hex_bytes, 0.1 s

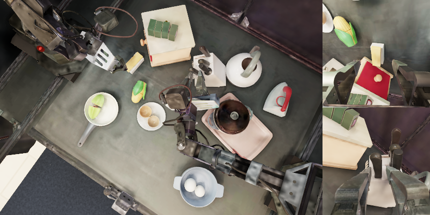R 101 593 201, 15 17 98, 83 -55 -3, 24. L -146 635 261, 46 88 12, -70 27 66, 62. Camera 726, 0 99 17, 100 0 0

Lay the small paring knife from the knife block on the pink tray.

7FE7FF8118008008009D780080080080080080001A
